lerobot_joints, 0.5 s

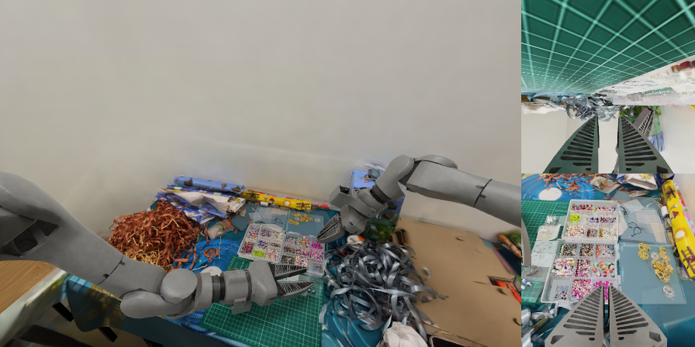R joints 2 -65 -64 -99 26 -33 59, 527 -186 46, 11 49 -86, 97 -23 0, 7. L joints -31 42 150 -107 125 40 -14, 381 -105 58, 28 -91 -29, 95 30 0, 33. Base. Camera 45 24 622, 84 -1 -54, -1 -100 0
{"right_j1.pos": 2.3, "right_j2.pos": -65.4, "right_j3.pos": -63.7, "right_j4.pos": -98.9, "right_j5.pos": 26.1, "right_j6.pos": -32.9, "right_j7.pos": 58.6, "right_grip.pos": 6, "left_j1.pos": -30.9, "left_j2.pos": 41.6, "left_j3.pos": 149.6, "left_j4.pos": -106.8, "left_j5.pos": 125.1, "left_j6.pos": 40.0, "left_j7.pos": -14.5, "left_grip.pos": 28, "forward.pos": 0.0, "left.pos": 0.0, "turn_left.pos": 0.0}

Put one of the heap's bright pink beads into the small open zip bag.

{"right_j1.pos": 2.0, "right_j2.pos": -65.1, "right_j3.pos": -63.9, "right_j4.pos": -98.3, "right_j5.pos": 26.0, "right_j6.pos": -32.3, "right_j7.pos": 58.3, "right_grip.pos": 7, "left_j1.pos": -30.9, "left_j2.pos": 41.6, "left_j3.pos": 149.6, "left_j4.pos": -106.8, "left_j5.pos": 125.1, "left_j6.pos": 40.0, "left_j7.pos": -14.5, "left_grip.pos": 25, "forward.pos": -0.1, "left.pos": 0.0, "turn_left.pos": 0.0}
